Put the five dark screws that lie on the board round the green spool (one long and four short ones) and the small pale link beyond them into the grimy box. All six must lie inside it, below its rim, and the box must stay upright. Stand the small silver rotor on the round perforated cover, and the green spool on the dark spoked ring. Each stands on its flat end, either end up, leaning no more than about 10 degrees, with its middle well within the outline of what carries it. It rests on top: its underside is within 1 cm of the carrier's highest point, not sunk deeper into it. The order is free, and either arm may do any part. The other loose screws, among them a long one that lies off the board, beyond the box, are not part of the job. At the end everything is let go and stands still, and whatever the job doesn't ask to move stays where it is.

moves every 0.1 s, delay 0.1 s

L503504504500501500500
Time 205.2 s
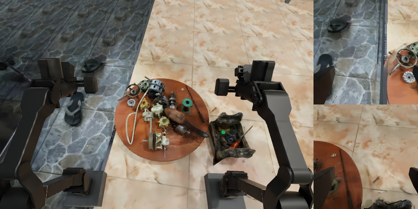C557 R577634365500564577600504496085 L422634368502561579600500498087

L510514515499504500500
L521529527497507501500
L532544536496511501500
L541556539496513501500
L547566535496514502500
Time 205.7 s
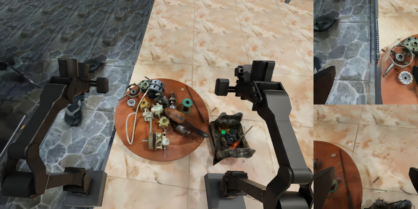C557 R577634365500564577600504496085 L432648378510564576599500486086

L553573527495516502500
L553574517495516502500
L549570508496514501500
L542561501497512501500
L532547496497510501500
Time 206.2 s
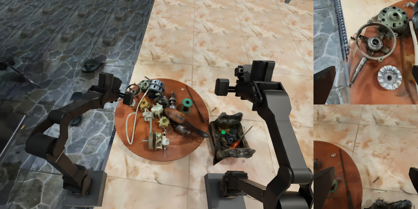C557 R577634365500564577600504496085 L457683387527571565592500462086

L519529496498506501500
L507511498
hold
hold
hold
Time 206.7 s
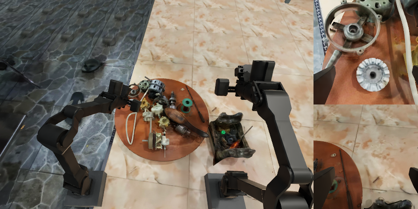C557 R577634365500564577600504496085 L464693386531572562589500455086

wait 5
L499506499500500500490
L499512498500501500490
L500514498500501500486
L501515499500500500494
L501513501500500500493
L502512502
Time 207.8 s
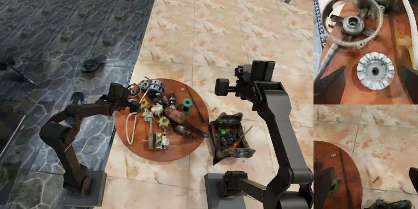C557 R577634365500564577600504496085 L464699385531572562589500454066

L502510505
L503509506
L502505504500500500475
L501502501500500500475
L500501500500500500488
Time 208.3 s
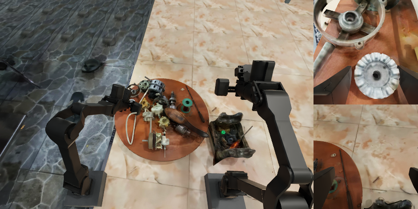C557 R577634365500564577600504496085 L465703387531572562589500454046

hold
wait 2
L500495499500500500506
L500489499
L500485500
L501482501
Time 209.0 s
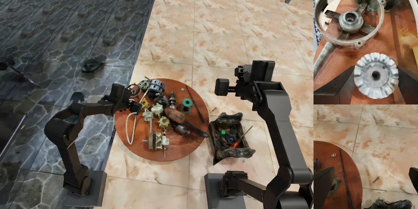C557 R577634365500564577600504496085 L464701386531573561589500454042

L501488501
L501488501
L500485501
L500483500
L500483501
